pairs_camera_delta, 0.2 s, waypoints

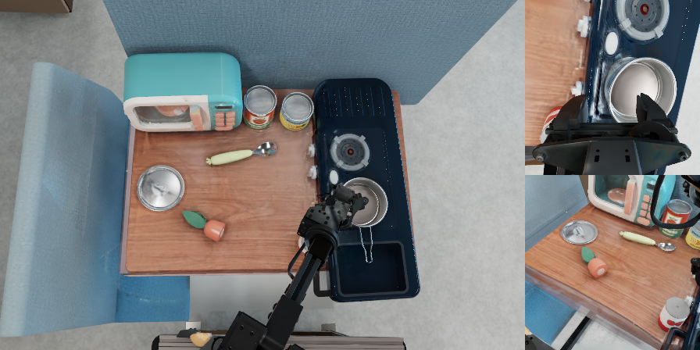R 144 57 828, 20 5 98, 95 -25 -19, 51. Camera 911, 6 -26 -96

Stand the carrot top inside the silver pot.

position x=-30 y=+0 z=-3 rotation rx=-5.9 ry=+1.5 rz=-5.3 grip=+1
